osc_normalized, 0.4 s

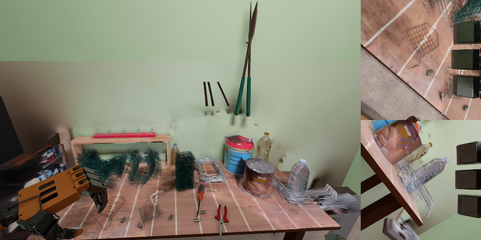R 358 -428 111, 93 1 -37, -2 100 -2, 64, tips -133 -46 137, -165 -120 133, -143 -149 130, -118 -175 118. L 421 329 170, 1 0 -100, 100 1 1, 61, tips -133 55 133, -154 125 130, -130 153 129, -103 176 117. Base. Head 0 19. Camera 69 2 648, 95 0 -32, 0 -100 0

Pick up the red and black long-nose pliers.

[0.000, 0.000, 0.000, 0.000, 0.000, 0.000, -0.12, 0.000, 0.000, 0.000, 0.000, 0.000, 0.000, 0.000, 0.000, 0.000, 0.000, 0.000, 0.000, 0.000, 0.000, 0.000, 0.000, 0.000, 0.000, 0.00, 0.000, 0.000, 0.000, 0.000, 0.000, 0.000, 0.000, 0.000, 0.000, 0.000, 0.000, 0.000, 0.124, 0.012, 0.000, 0.000, 0.000]
